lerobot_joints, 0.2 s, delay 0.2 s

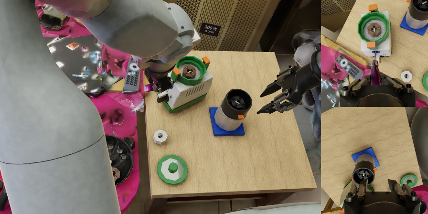R joints -89 -50 47 116 -89 25 27, 410 -167 196, 13 31 -94, -93 37 0, 47. L joints 105 79 -56 -106 -119 29 0, 491 80 146, 28 -7 -96, -86 -47 -22, 19. Camera 3 205 869, 50 -16 -85, -9 -99 14
{"right_j1.pos": -89.1, "right_j2.pos": -50.3, "right_j3.pos": 46.8, "right_j4.pos": 116.2, "right_j5.pos": -89.1, "right_j6.pos": 25.3, "right_j7.pos": 27.0, "right_grip.pos": 49, "left_j1.pos": 105.2, "left_j2.pos": 79.2, "left_j3.pos": -56.1, "left_j4.pos": -106.3, "left_j5.pos": -119.2, "left_j6.pos": 28.9, "left_j7.pos": 0.4, "left_grip.pos": 20}

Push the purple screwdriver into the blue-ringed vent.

{"right_j1.pos": -89.1, "right_j2.pos": -50.3, "right_j3.pos": 46.8, "right_j4.pos": 116.2, "right_j5.pos": -89.1, "right_j6.pos": 25.3, "right_j7.pos": 27.0, "right_grip.pos": 49, "left_j1.pos": 105.4, "left_j2.pos": 79.3, "left_j3.pos": -56.4, "left_j4.pos": -106.1, "left_j5.pos": -119.3, "left_j6.pos": 28.7, "left_j7.pos": 0.2, "left_grip.pos": 0}
